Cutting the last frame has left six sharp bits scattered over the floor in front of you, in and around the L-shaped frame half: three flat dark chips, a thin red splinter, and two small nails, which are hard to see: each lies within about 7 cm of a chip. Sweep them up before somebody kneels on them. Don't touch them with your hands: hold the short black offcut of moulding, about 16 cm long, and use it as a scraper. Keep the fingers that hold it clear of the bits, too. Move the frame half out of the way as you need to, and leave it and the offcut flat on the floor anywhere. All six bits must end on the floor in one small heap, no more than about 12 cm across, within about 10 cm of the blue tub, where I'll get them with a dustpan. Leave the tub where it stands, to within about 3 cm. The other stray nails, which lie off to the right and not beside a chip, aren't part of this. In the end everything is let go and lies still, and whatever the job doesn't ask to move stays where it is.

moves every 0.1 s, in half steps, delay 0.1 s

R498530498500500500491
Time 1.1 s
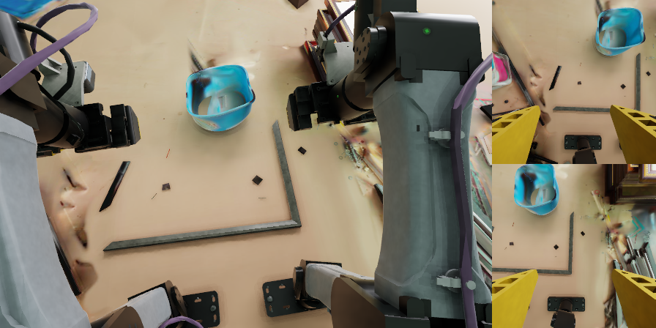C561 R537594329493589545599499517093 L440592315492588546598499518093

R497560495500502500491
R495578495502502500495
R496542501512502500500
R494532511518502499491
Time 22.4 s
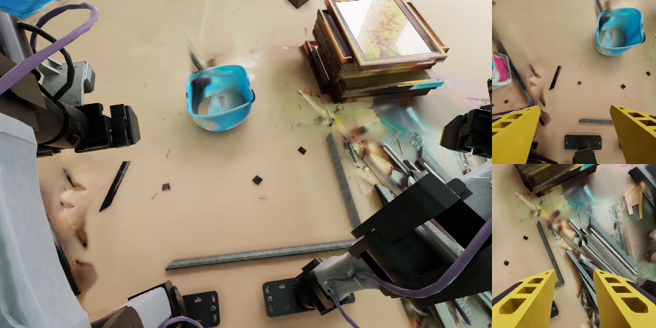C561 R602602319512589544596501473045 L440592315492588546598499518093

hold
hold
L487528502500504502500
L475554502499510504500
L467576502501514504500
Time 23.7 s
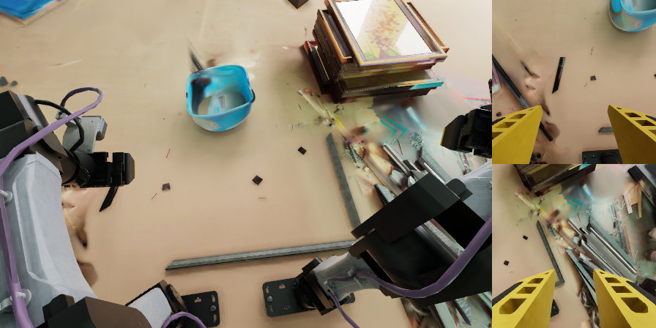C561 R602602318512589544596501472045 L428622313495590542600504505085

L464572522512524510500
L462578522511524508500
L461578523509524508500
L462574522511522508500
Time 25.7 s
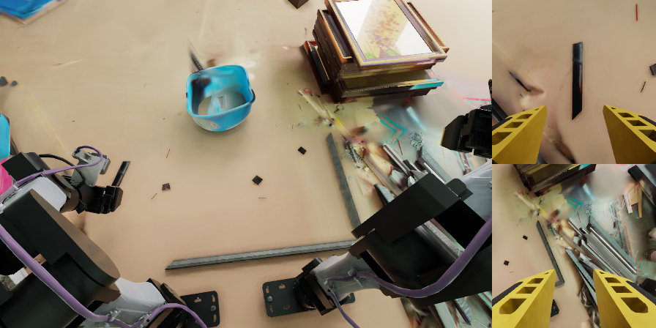C561 R602602318512589544596501472045 L408658317495588548598515484074

L511514498501502494500
L511514498501502494500
L511514498501502494500
L511514498501502494500
L511514496501502494500
L511514496501502494500
L511514496501502494500
L511512498501502494500
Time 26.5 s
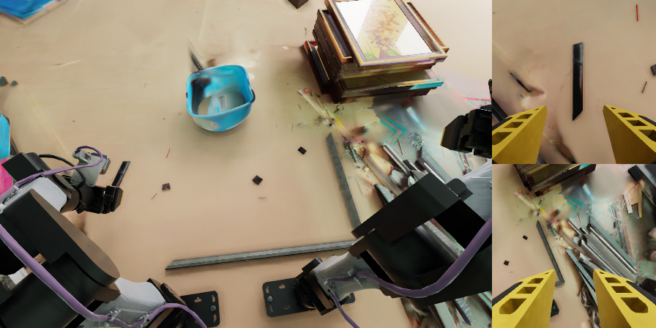C561 R602602318512589544596501472045 L408658317494587548597515484074

L511512498501502494500
L511512498501502494500
L511512498501502494500
L511512498501502494500
L509510497501502494500
L506508499
L502504500
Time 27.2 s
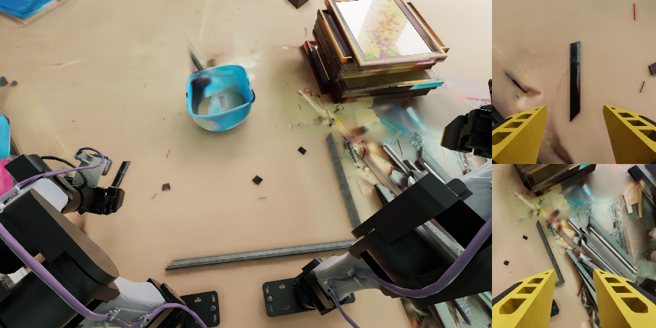C561 R602602318512589544596501472045 L409659317496587548598514483074

hold
hold
hold
hold
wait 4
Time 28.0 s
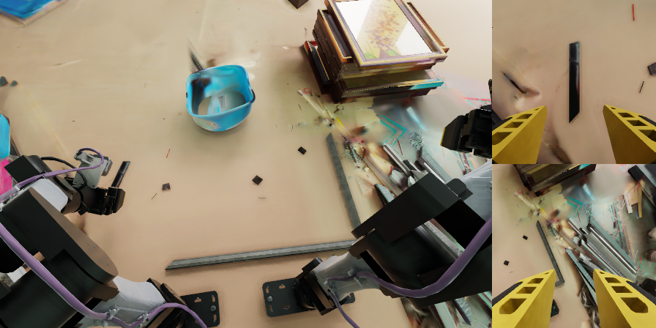C561 R602602318512589544596501472045 L409659317497587549598513483074

L500506498
L498512500
L498514500
L496516499
L494514501
L494512501
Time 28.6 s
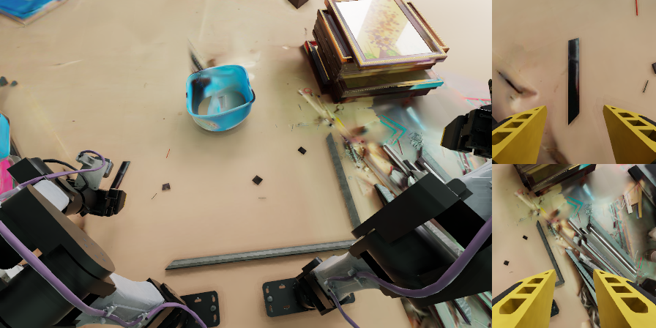C561 R602602318512589544596501472045 L409662317498587548598512483074

L496512501
L496514501
L496512501
L496514501
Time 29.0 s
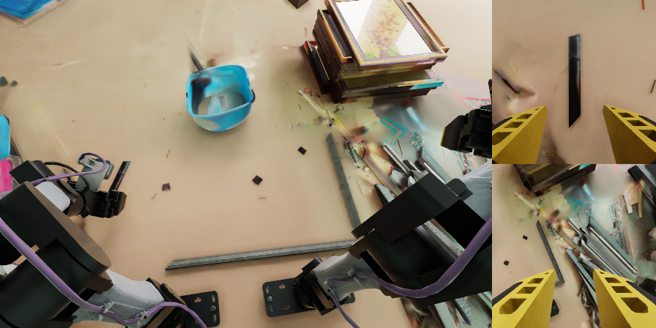C561 R602602318512589544596501472045 L408664317498587549598512483074

L496514501
L498512502
L498514500
L498514502
